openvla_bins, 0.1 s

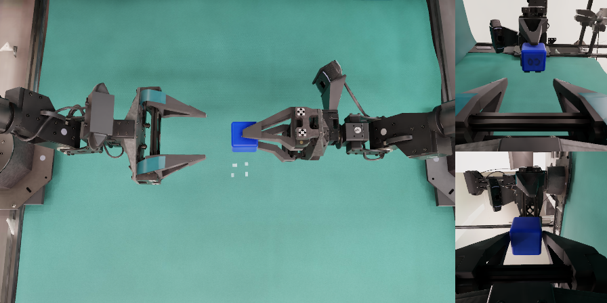R 35 -21 627, -100 1 0, 0 24 97, 39. L -46 -26 635, 100 0 0, 0 97 -24, 62. Camera 792, -1 -22 -97

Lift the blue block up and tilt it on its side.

128 128 128 128 128 128 0 128 128 128 128 128 128 255
